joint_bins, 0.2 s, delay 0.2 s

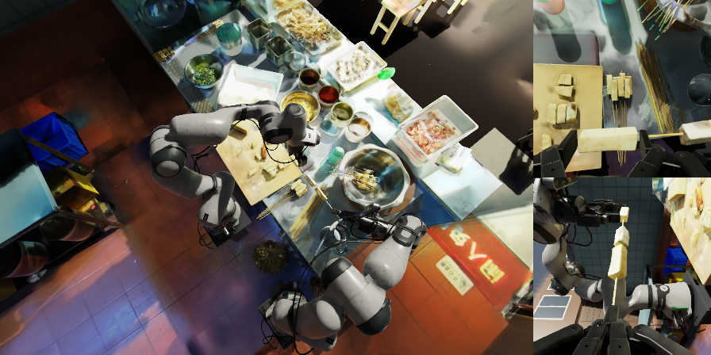R joints 28 21 -31 -121 71 62 -57, 393 -47 343, -50 86 0, -1 0 -100, 2. L joints -55 -39 47 -140 18 113 -19, 409 252 338, 0 -20 -98, -4 -98 20, 72. Camera 35 -19 1440, 18 24 -95, 80 -59 0

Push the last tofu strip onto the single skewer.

128 128 128 128 128 128 128 0 127 129 126 128 127 129 126 207
